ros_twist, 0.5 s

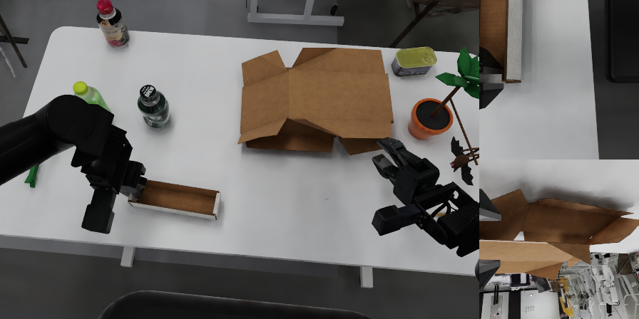R 526 -245 127, 76 53 -37, 38 8 92, 42. L 389 281 40, 0 -1 -100, 2 100 -1, 9. Camera 140 4 896, 39 6 -92, 15 -99 0

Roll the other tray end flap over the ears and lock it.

right_twist: {linear: {x: 0.001, y: -0.005, z: -0.001}, angular: {x: 0.00, y: 0.00, z: -0.02}}
right_gripper: {position: 0.042}
left_twist: {linear: {x: -0.025, y: 0.211, z: -0.012}, angular: {x: 0.01, y: 0.00, z: 0.00}}
left_gripper: {position: 0.001}
